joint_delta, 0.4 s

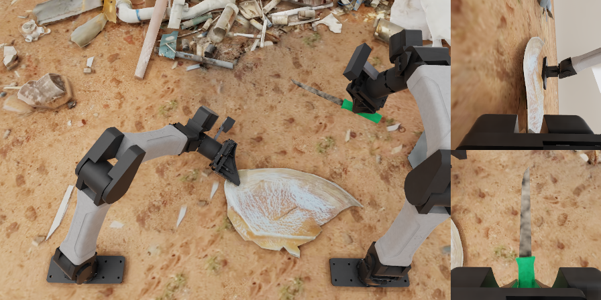R joints -2 115 110 -71 -24 -61, 418 -358 160, 24 40 -88, 87 -49 1, 23. L joints -38 135 85 -10 70 -22, 238 -24 40, -45 -84 -30, -29 -18 94, 4. Camera -29 -6 910, 39 1 -92, 1 -100 -1

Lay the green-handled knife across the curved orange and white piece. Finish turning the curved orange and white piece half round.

R561493437500483384477 L486487555347407567540
